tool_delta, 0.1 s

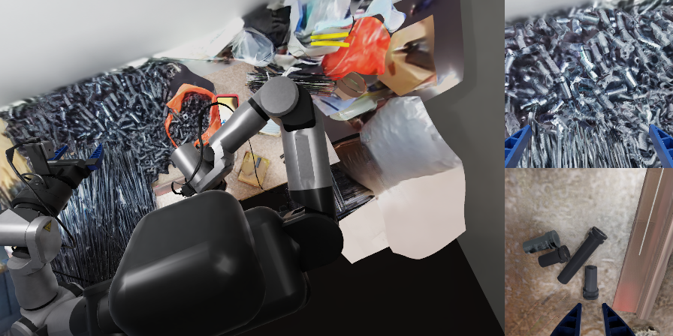R -131 816 87, 1 100 1, -50 -1 86, 17. L -520 643 161, -5 59 81, 100 0 6, 102. Camera 875, -1 99 16, 100 1 0

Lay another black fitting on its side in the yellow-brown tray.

R506500500501501501500
